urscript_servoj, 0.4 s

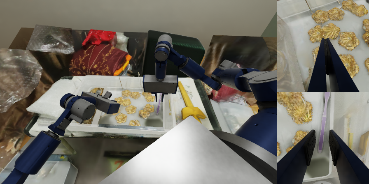R joints -48 48 61 -114 51 126 82, 432 -403 78, 8 -18 -98, -69 -72 8, 24. L joints -126 -123 146 -59 -13 62 -2, 552 -189 74, 31 -59 -74, -89 -46 -1, 0. Torso joints 92. Base. Head -35 46. Camera 106 -34 619, 57 -40 -71, -58 -82 -1
servoj([-0.8369, 0.8386, 1.0592, -1.9982, 0.8977, 2.2046, 1.4282]) # right
rq_move(185) # right
servoj([-2.1977, -2.1385, 2.5458, -1.0282, -0.2218, 1.0804, -0.0341]) # left
rq_move(255) # left
set_torso([0.092])
set_base([0.000, 0.000, 0.0000])
set_head([-0.6121, 0.7978])

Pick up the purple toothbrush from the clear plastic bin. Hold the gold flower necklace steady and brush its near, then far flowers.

servoj([-0.8493, 0.8491, 1.0566, -1.9673, 0.8828, 2.2053, 1.4514]) # right
rq_move(186) # right
servoj([-2.1811, -2.1609, 2.5151, -1.0034, -0.1951, 1.0749, -0.0057]) # left
set_base([0.000, 0.000, -0.0002])
